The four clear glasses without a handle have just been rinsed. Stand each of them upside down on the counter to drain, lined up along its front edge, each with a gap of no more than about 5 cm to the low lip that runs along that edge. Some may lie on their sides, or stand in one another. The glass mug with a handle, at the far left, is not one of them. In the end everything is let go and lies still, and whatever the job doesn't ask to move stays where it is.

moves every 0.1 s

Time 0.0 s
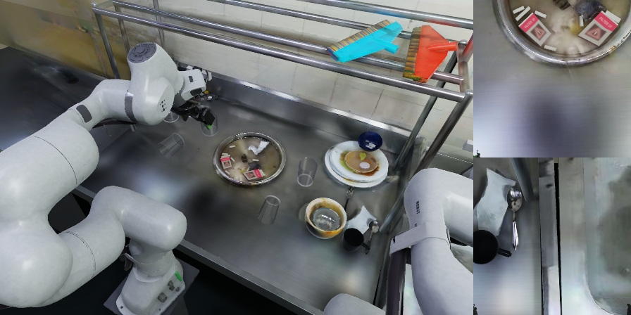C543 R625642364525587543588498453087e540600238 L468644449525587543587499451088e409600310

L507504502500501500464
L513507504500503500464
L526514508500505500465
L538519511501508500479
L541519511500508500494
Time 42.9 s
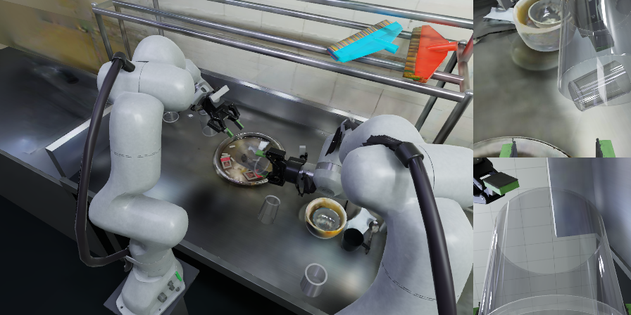C543 R514685446414515548510599488082e570585336 L498678479568551447433514427050e444587410

R509504462486498481490 L480510540494482507500
R510507460484499479490 L482510544494477508500
R511507458483499478490 L484509546494474508500
R512507457483499478490 L485509545494473507500
R513508456483499478490 L485509543494473507500
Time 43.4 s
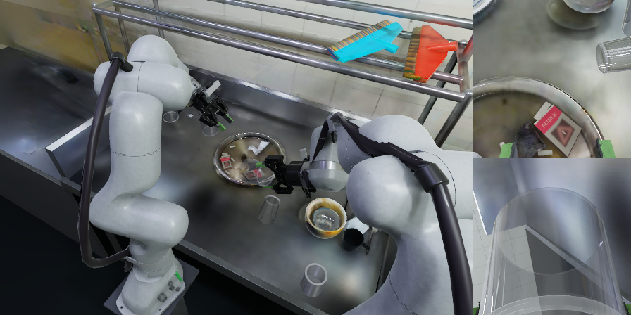C543 R517691434421546540535588468082e567579324 L489680494574557464453505412050e442588411

R514509454484499478490 L484509541494473507500
R515511453484500478490 L484509539494472507500
R515513451484500478490 L484508538494472507500
R516513450485500478490 L484507536494472506500
R513507461490500484490 L490503525495479504500
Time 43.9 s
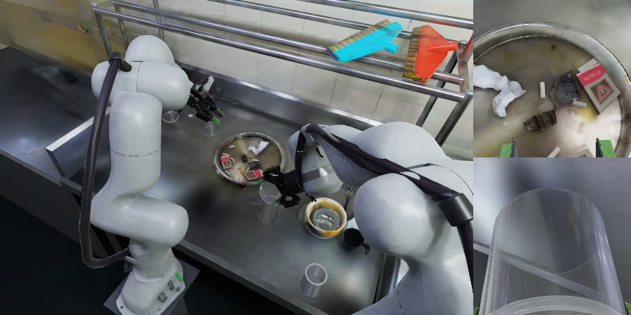C543 R521698419437573526556566451082e566576314 L481684508575564485482499402050e441587411

R513507462491500485490 L491502523496480504500
R515509460490499484490 L491503524496480504500
R515508464491500485490 L493503522496481504500
R515508461491500485490 L493503522496481504500e498497496
R515509459491500484490 L492504523496480504500e499498497
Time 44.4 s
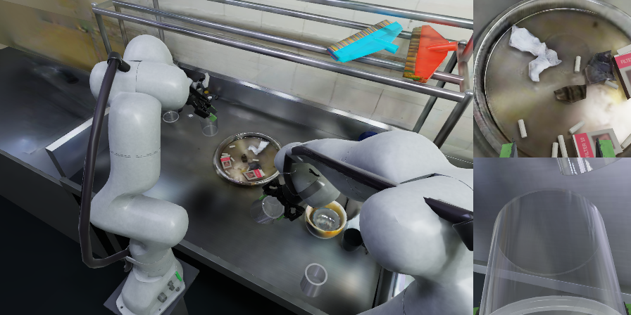C543 R525705406451586514567548443082e565574308 L476685517572570499503496400050e441587410

R515508460491500485490 L493503522496481503500
R516509458491500484490 L491503523496481503500
R517510457491500484490 L490504525496480503500
R518509460491500485490 L491504524497481503500
R518512459491499485490 L490506526497480503500
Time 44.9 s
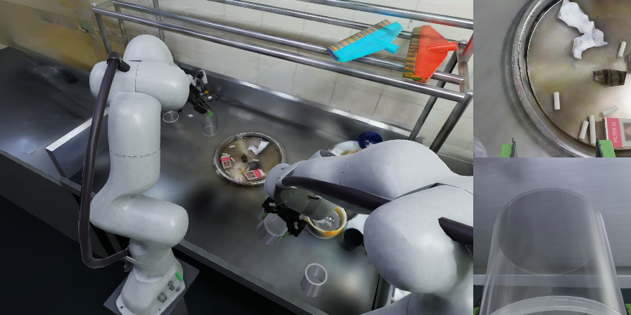C543 R528711393466594502573528438082e565574304 L470686525566574511522495403050e441587410

R520514458491499485490 L490507527497480503500
R520515459491499485490 L490509528496481503500
R518521464492500487490 L487513533496480504505
R517528470494500489490 L483517538496478505505
R514526478496499492490 L485518537496481504505
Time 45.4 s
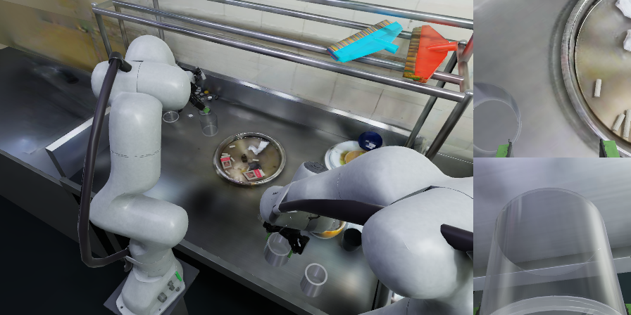C543 R532720378482598490576508435082e564574304 L463687535556579525546496411055e442587411

R512532487498499494490 L484521542496482505500
R510536493499499496490 L482523545496482505500
R508537497499499496490 L480524547496482505500
R506533499499499497490 L482524545496484505500
R505526500 L485523540497486505500
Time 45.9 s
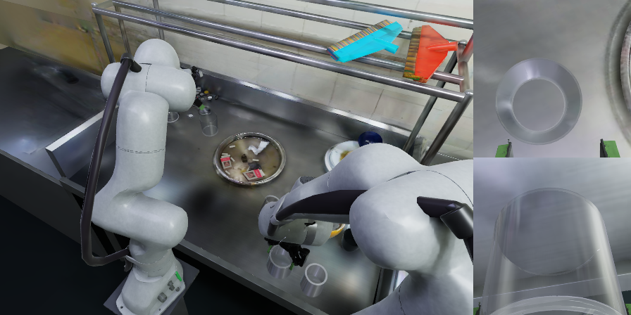C543 R534731374485598488576503435082e562576313 L455691546547582534562497422055e444592416

R504518502 L488521535497488504500
R503512504 L491519529497490504500
R502507505 L493517525497492503500
R501505506 L495515520497494503500
R501503506 L496514518497495503500
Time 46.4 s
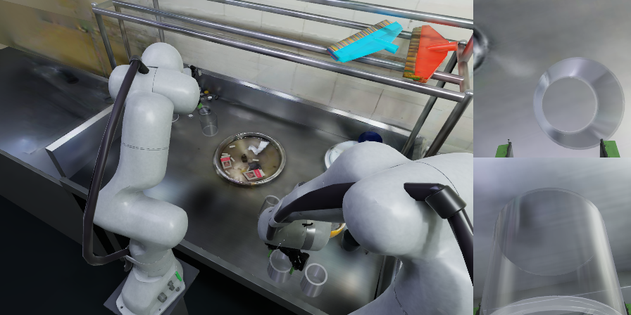C543 R535736373486598487575502434082e562577318 L451694553541583537569497428055e446596421

R501502506 L496514516497495503500
R502501506 L496514516498494503500
R502501506 L496515516498494503500
R502501505 L496515516498494503500
R502501504 L498514514497496502500
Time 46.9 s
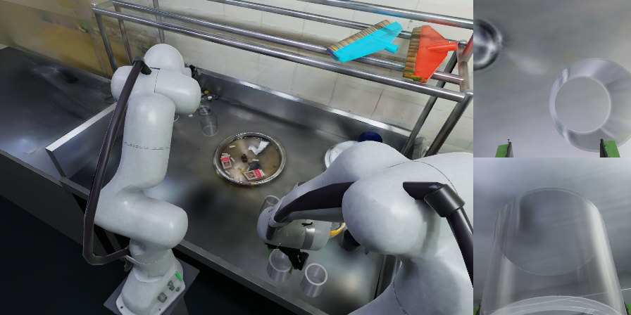C543 R534736374486598488575503434082e562577318 L449695556539584538572498431055e446598423

R502501503 L499513512497497502500
R503501503 L500513510497497502500
R502501503 L501512508497497502500
R502501503 L501512507497498501500
R502501502 L501512507498498501500
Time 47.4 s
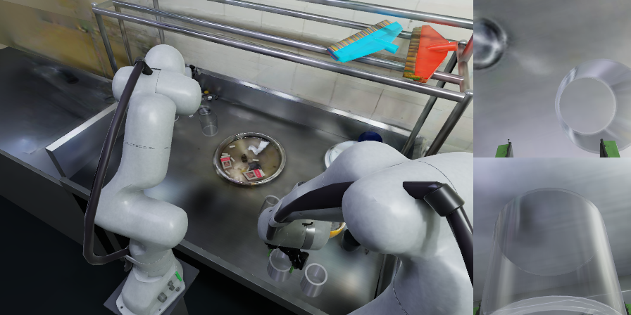C543 R535736374486598488576503435082e562577318 L449695557538584538573499431055e447599423

R502501502 L501512507498498501500
R502501502 L501512507498498501500
R502501502 L501512507498498501500
R502501502 L501512507498498501500
R501501502 L501512507498498501500
L501511507498498501500
L501508506
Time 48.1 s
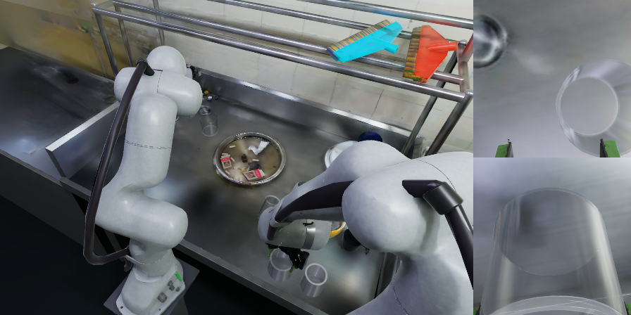C543 R535736374487598488576503436082e562578319 L449698558537585538573498432055e447600425

L501504504
L500500502
hold
hold
hold
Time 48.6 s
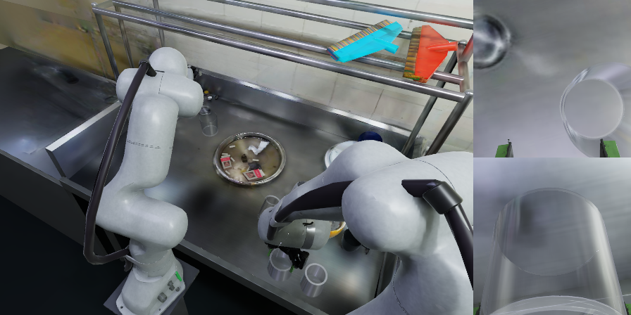C543 R535736374487598488577503436082e562578319 L449698559536585538574498433055e448602426

hold
L501501498
L501501498
L501501498
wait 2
R500500500500500500514 L504505500
R500500500500500500505 L509510502
R500500500500500500505 L516522507
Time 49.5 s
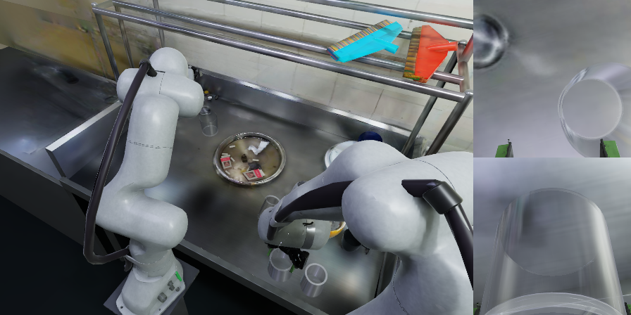C543 R535736374487598488577503436084e562578319 L449699559536585537574498433055e448602426

L522532512
L518527513
R501497497 L514531516
R501493497 L511534516
R500484496 L507537515502498498500
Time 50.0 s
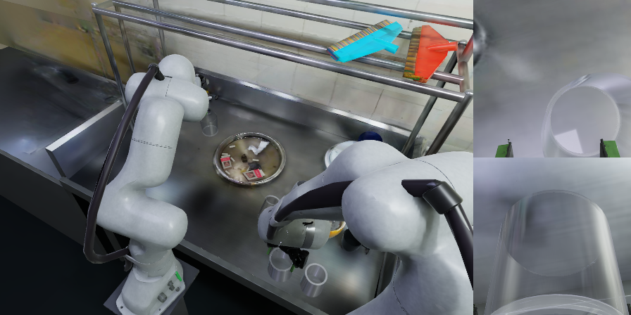C543 R535736375487598488577503436087e562577318 L456711560535587535573498432055e451608430

R500475495 L504541514503499498500
R499461495 L501536513503499498500
R499451494 L499530513504500497500
R499444502503501503500 L499517512504500497500
R499442509505501505500 L499506511504501497500
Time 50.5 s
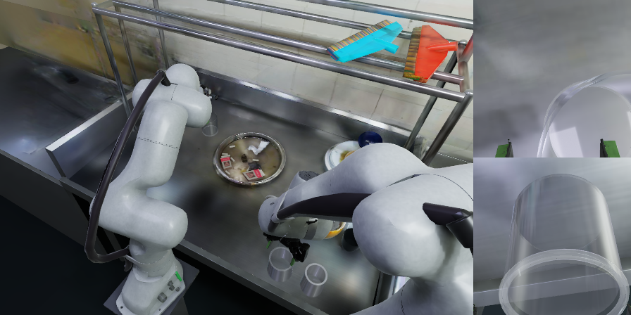C543 R534725376486598489577504436087e563575309 L456724561533588534575498433055e452615434

R500455507505501505500 L499499510504501497500
R499463515506501508500 L500496509504501497460
R497469523507500511500 L500496508504501497460
R497477520505499510500 L500498507504501497460
R496476526506499512500 L499498506504501497460
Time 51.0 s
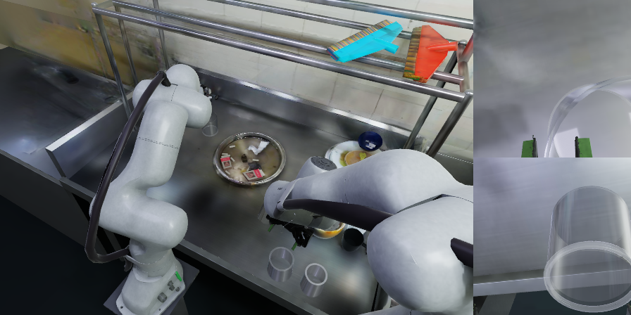C543 R534714385479598498576515436087e564573299 L456724562533588535574498433020e452616435

R493474530507499513500 L499499506504501497475
R493477525506499512500 L499499506504501497486
R492475528507499512500 L500499505504501497493
R490474531508499514500 L500499505504501497493
R490478525506499512500 L500499505504501497493
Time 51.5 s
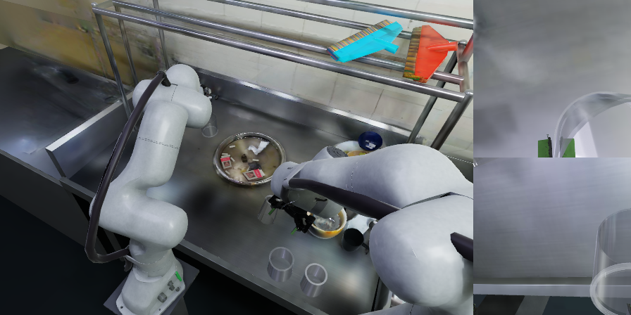C543 R534707395469595506574528438087e565573299 L456723562533588535575498433007e452616435

R490477527507499513500 L499491505504501497493
R489477529508498515500 L499483504504501497493
R487477530510498516500 L498469502503501497493
R487478530510498516500 L499454500503501497493
R487483524508498513500 L499449498502501497493
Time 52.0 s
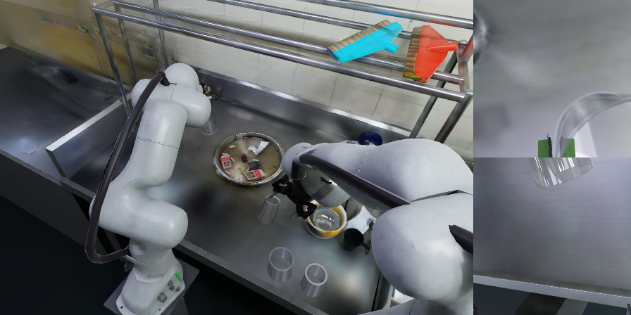C543 R533698406455588518568546443087e567573300 L455719564534586537575499434007e451614434

R486486520507498512500 L501443490500502496493
R485487518507498512500 L503443482498502495493
R485487518507498513500 L504443475496501495493
R487489514506498511500 L504455475495501496493
R487489514506498511500 L509461466492501494493e490465475
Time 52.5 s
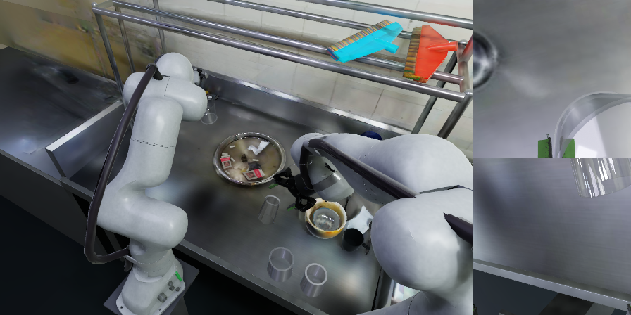C543 R532694412446581524563557448087e567573302 L456703562538585536574496432007e449606429

R486488514507499511500 L514466457490501492493e488465473
R485487514508499512500 L517468451488501490493
R486486515509499513500 L520472446487502487493
R486486514510498514500 L522475443485502485493
R487487514509498513500 L520480445486502485493
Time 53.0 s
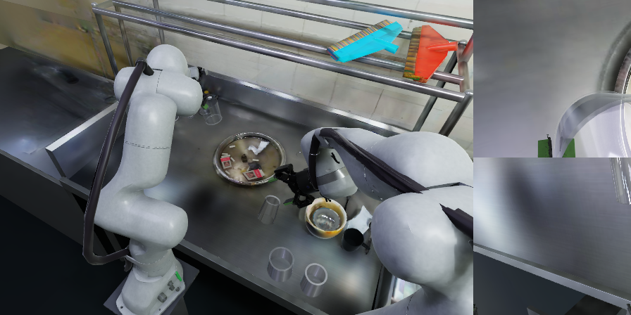C543 R530691416437572531556569454087e568574303 L462696549549584523571477433007e447599423

R487488513509499513500 L521482445486502485493
R487487513510499513500 L522483446486501484493
R487488512510499513500 L522482450487501485493
R488488512510499513500 L524480450487501483493
R489488512510499513500 L526478449486500482493
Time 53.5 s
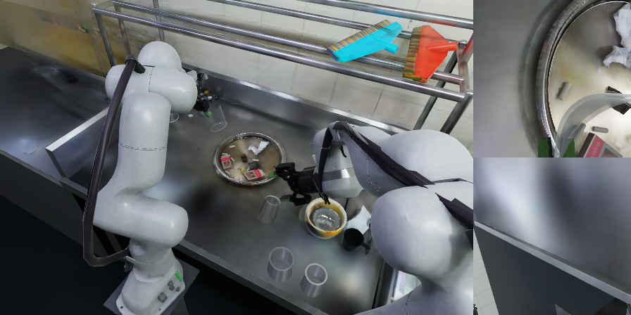C543 R527688418429560536547579461087e569574305 L468696533561579507564456437007e444595420

R490488512510500512500 L525478454487500483493
R491488512511500513500 L525478452487500483493
R491487512511500513500 L526477451487500482493
R492487511510500512500 L524477455488499483493
R494487512511501512500 L524477453487499482493
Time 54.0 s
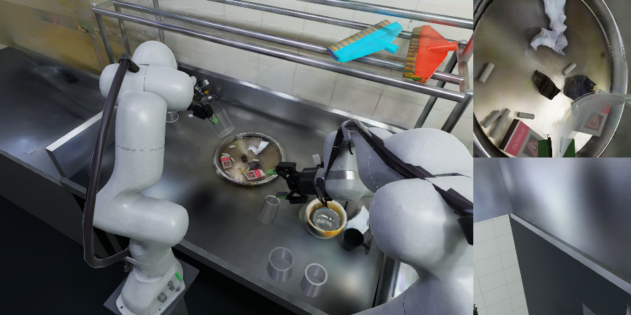C543 R525685420422547540537588469087e569574308 L476695518573568493555436446007e442593418

R494486513511501513500 L525476452486499482493
R494487512511501512500 L524476455487499483493
R495488512511501512500 L524475454487499483493
R495488513512501513500 L525475452486499482493
R495488512511501512500 L524474455487499483493
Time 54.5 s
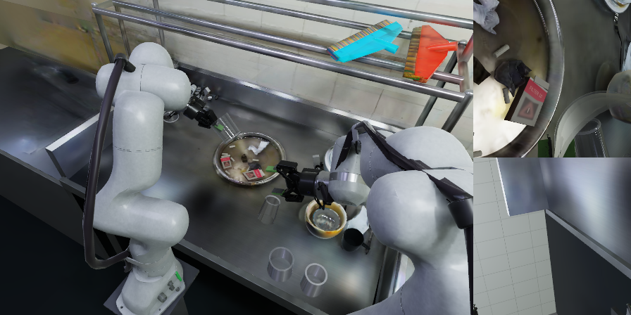C543 R523682422416532544525594479087e570575312 L483693503582553481542420458007e441592416

R496487513511502512500 L524474454487499482493
R496487514512502512500 L524474453486499482493
R496486514512502512500 L523474455487499483493
R496487515512502512500 L523474454487499483493
R496487516512503512500 L524473453487498483493
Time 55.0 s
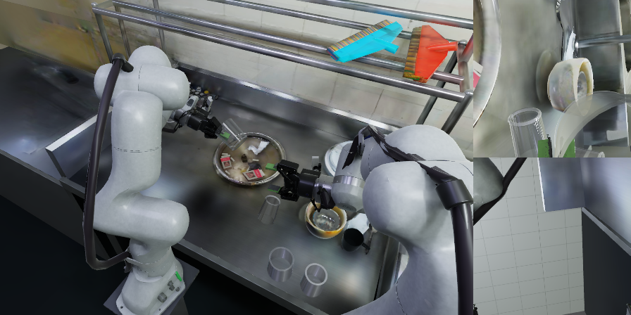C543 R521679424413517546513598488087e571577317 L491692488589535472527408471007e440591416

R497487516511503511500 L523473455487498483493
R492489521510503510500 L524474453486498483493
R488490525509503508500 L523475453486499483493
R485490528508502507500 L522476455487499484493
R486492523507502505500 L516477468491498487493
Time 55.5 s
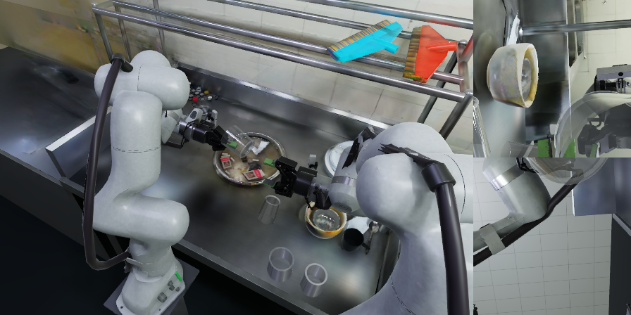C543 R518677428412506547504600495087e571579323 L498690473593517467513402486007e440591416

R486494520506502504500 L514479473492497488493
R487495518505502503500 L512480477493497489493
R488495516504502502500 L511481478494498489493
R488495516504502502500 L510482480495498489493
R489495515504503502500 L509483483496498490493
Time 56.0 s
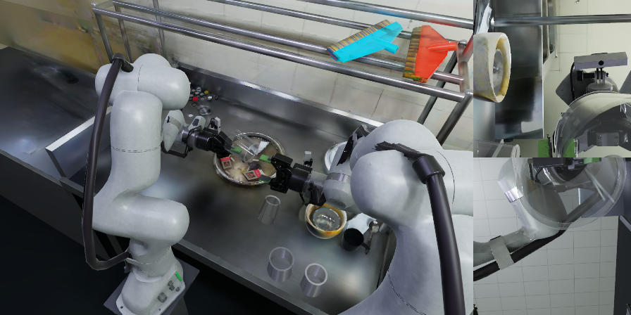C543 R515676433412503547501600497087e570581327 L502689464593506465505400497007e441591416

R491495513504503501500 L507484488497498491493
R491496512503503501500 L506485489497497491493
R492497511503503501500 L506486490498497491493
R491497512503503501500 L506486490497497491493
R491498512503503500500 L506487490498498491493
